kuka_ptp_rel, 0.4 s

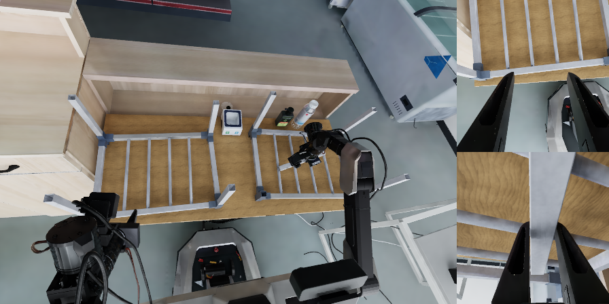R joints -2 150 -120 47 -15 -108, 481 -395 91, 7 -25 -97, 96 26 0, 20. L joints 0 62 -58 34 -6 5, 257 318 419, 70 -10 -71, -14 -99 1, 44. Camera 161 186 947, 39 -22 -89, -14 -97 18

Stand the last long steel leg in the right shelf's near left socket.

R: PTP_REL {A1 0.26, A2 -2.48, A3 -3.69, A4 6.97, A5 0.32, A6 0.24}
R: GRIP(0.0)
L: GRIP(43.5)
